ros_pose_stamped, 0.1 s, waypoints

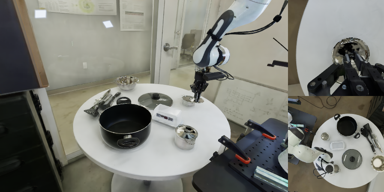R 535 -200 87, -3 2 -100, 16 99 1, 18. Camera 33 553 502, 74 -51 -45, -55 -83 3
pose: {position: {x: 0.5350, y: -0.1998, z: 0.0874}, orientation: {x: -0.079, y: -0.997, z: -0.007, w: 0.015}}
gripper: {position: 0.0177}

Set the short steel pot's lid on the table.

pose: {position: {x: 0.4677, y: -0.1874, z: 0.0929}, orientation: {x: -0.077, y: -0.997, z: -0.004, w: 0.004}}
gripper: {position: 0.0004}
